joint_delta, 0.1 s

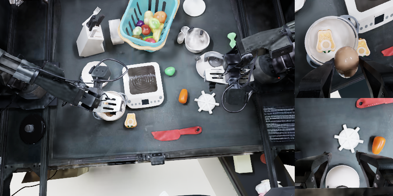R joints 9 -19 45 16 59 -83, -91 -240 105, -25 3 -97, 10 100 1, 50. L joints -26 -5 32 9 52 -108, -132 154 106, 3 -22 -97, -24 -95 21, 39. Camera -266 26 828, 22 -1 -98, -7 -100 -1

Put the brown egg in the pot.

R500500500500500500499 L496503508503496499487
